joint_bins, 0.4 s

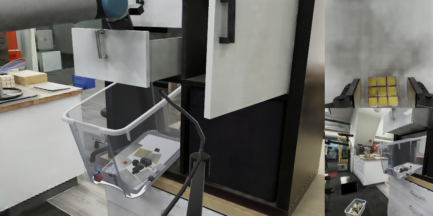R joints -190 -71 65 -112 -85 -8, 748 20 421, 47 -1 -88, -1 -100 0, 46. Camera -113 -741 570, 77 57 -28, 59 -80 0

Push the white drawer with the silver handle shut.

128 127 127 129 128 128 139
